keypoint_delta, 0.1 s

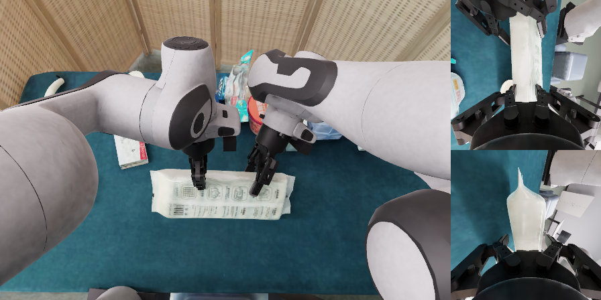R 67 689 177, -39 59 -71, 10 -74 -67, 85. L -53 644 185, 1 93 -37, 4 -37 -93, 40. Camera 832, 1 93 36, 100 -1 0

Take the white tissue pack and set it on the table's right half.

R501500494502474478496536528 L500500500498515536501485463
